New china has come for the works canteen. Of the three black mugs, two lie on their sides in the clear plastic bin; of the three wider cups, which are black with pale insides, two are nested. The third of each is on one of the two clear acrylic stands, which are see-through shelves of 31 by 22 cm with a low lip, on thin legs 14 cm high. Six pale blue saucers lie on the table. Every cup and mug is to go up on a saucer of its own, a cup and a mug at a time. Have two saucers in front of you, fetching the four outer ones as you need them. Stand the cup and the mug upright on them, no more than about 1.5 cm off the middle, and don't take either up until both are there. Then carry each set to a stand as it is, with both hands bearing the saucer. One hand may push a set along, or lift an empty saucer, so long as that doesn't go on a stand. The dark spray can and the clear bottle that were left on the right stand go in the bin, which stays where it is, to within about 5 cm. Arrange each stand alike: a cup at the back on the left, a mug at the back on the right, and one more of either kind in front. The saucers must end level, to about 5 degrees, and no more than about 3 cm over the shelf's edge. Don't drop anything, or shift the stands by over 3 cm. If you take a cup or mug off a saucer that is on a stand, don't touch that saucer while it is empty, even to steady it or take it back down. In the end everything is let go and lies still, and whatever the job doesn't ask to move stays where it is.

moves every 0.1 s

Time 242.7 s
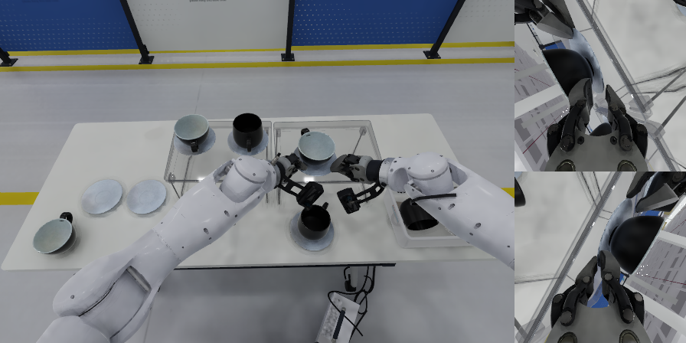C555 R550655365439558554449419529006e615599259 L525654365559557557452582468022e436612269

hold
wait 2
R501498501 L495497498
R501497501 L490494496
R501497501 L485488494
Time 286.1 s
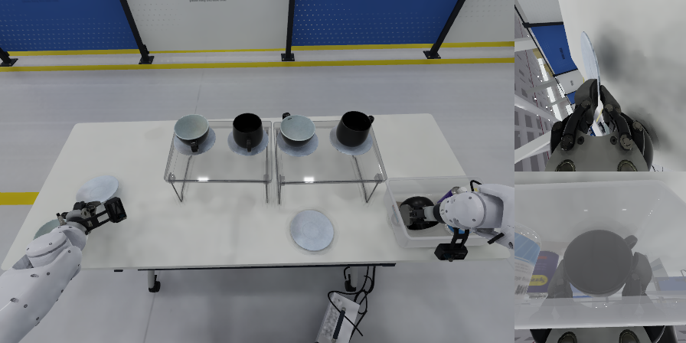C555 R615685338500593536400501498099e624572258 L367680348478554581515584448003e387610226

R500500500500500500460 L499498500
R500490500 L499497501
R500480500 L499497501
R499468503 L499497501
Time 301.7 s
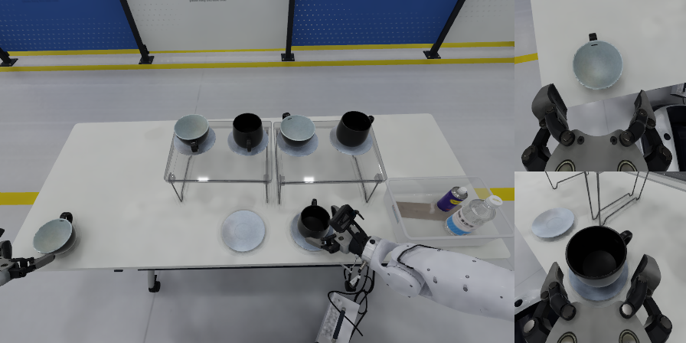C555 R538679331428533561565503576119e620598254 L346674312513565575599499483119e376590211

R517487482 L503513520
R517486482502499499500 L503514520
R517487482502498498500 L503514518
R515491486506495494491 L502512516
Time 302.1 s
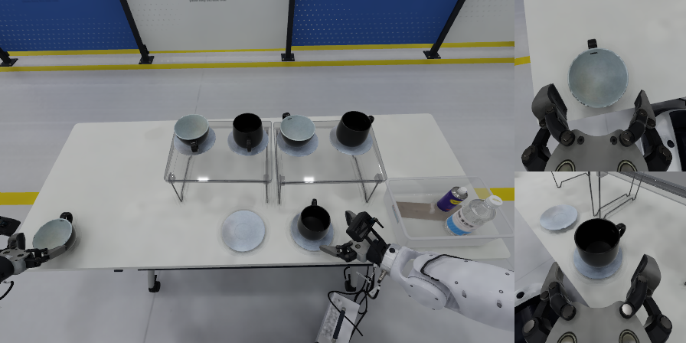C555 R546674324428534560563499577118e626593248 L347679319513564575599499483119e380600217

R513496489509493490491 L502511515
R509500494510492488486 L502512514
R506503498511492487491 L503512514
R504504500511492487487 L502507509
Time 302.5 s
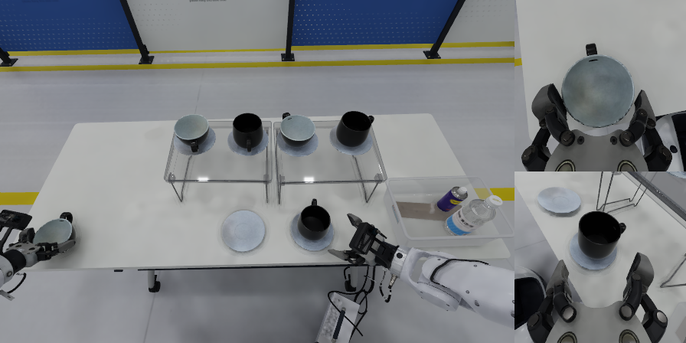C555 R549674322427537557551476582102e628590246 L348684324513565575599499483119e384606223

R505505499511492487491 L501502503
R505504500511492487487e501501497 L500501500500500500460
R505505500511492487491e501501497 L500501499500500500460
R506504501511493487487 L500501499500500500460
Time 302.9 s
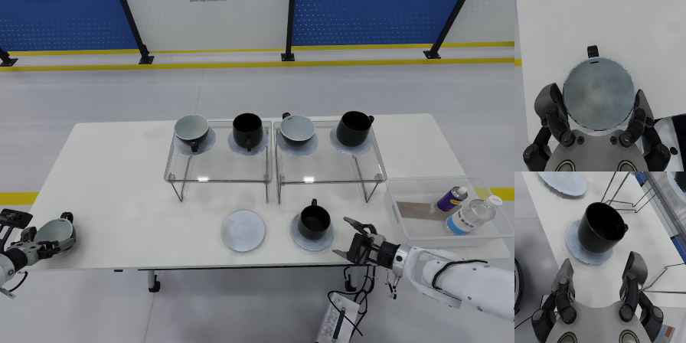C555 R550676321427541554536456582088e628590246 L348684325513564576599499484114e384606224

R506505500511492487491 L500501499500500500460
R505504500511492487486 L500501499499500500460
R505505500511492487490
R504504499511492488487 L500494500
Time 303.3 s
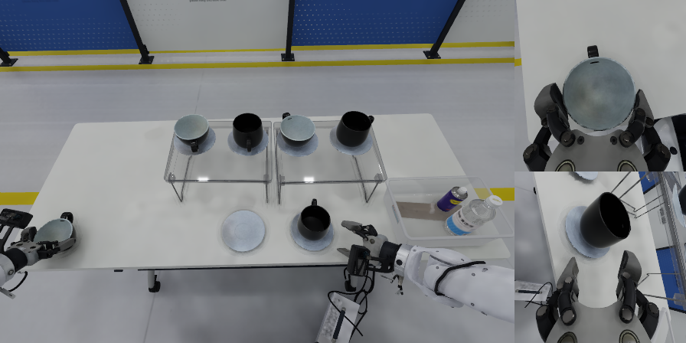C555 R553678321429547553514435575070e628589247 L348684325513565575599499484114e384605224

R504504499511492487491 L500487500
R504504499510492487487 L500480501
R502503499509493490491 L500478502e490483492
R501502499507495493494 L500483502e492485495
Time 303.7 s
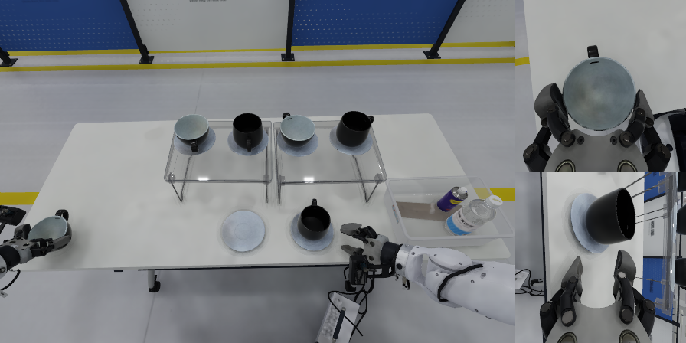C555 R555680321432551553494425565056e628587248 L348677325513565575599499484114e381601221

R502503499507494491490 L501493501
R503503499510492488491 L501498501
R503503499511491488487 L500498501
R503504498510492488491 L500497501
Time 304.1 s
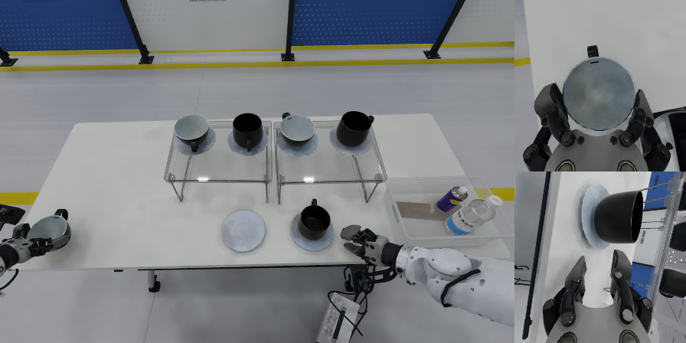C555 R556682321435555553474419552042e628587248 L348677324513565575599499483114e380600220

R503505499511492487487 L500497502
R502504498511491488491 L499497502
R502504498510491488487e501502497 L499497502
R503504499510492487491e501502497 L499498501
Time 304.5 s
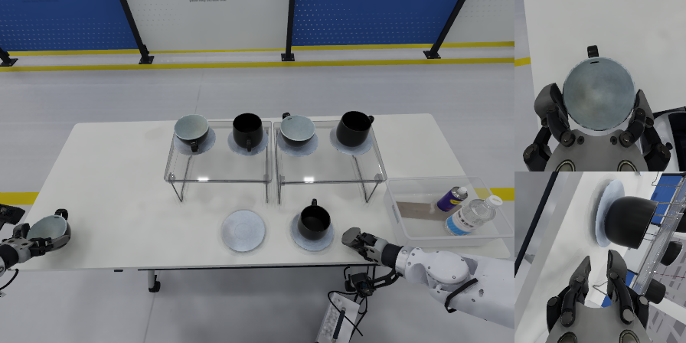C555 R558684321439558554452419533026e628586249 L348677324513565575599499483114e380600220

R501502499506496493495 L500498501
R499501497
R499500498
R498499499
